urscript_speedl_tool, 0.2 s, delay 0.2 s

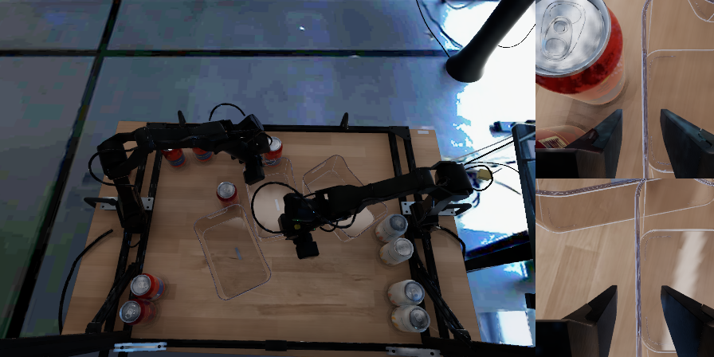R 60 926 240, -49 87 -10, -21 0 98, 29. L -24 926 477, 49 86 10, 22 -1 -98, 25. Camera 1022, 0 91 41, 100 0 0

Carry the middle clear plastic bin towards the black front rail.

speedl(in_tool([0.002, 0.001, 0.000, 0.01, 0.00, -0.01]), a=5) # right
rq_move(255) # right
speedl(in_tool([-0.002, 0.001, 0.002, 0.00, 0.00, 0.00]), a=5) # left
rq_move(255) # left
